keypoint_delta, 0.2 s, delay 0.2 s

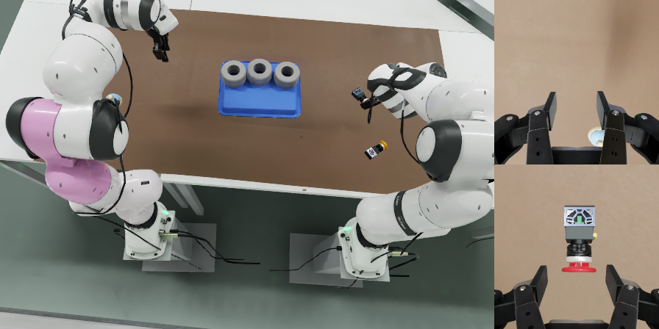R 487 1080 670, -21 93 31, 85 3 52, 64. L -280 905 754, 0 100 0, -2 0 -100, 47. Camera 1117, 1 94 35, 100 -1 0

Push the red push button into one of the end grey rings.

R497518502505503503505499503 L500500500500499496500499505
